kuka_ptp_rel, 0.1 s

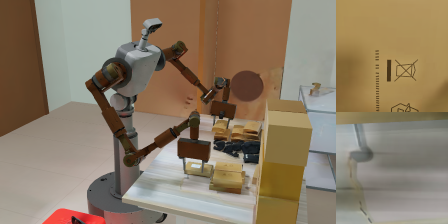R joints 150 -77 -89 -93 20 128 -76, 612 -312 61, 0 0 -100, 99 12 0, 84. L joints 26 71 -54 -102 -55 107 18, 580 253 78, -6 -17 -98, -99 -8 8, 80. Base. Camera 1119 -1679 892, -40 85 -34, 90 43 0

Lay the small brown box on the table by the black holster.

R: GRIP(84.0)
L: PTP_REL {A1 -0.43, A2 0.00, A3 -0.23, A4 -0.54, A5 -0.47, A6 0.76, A7 -0.60}
L: GRIP(78.9)
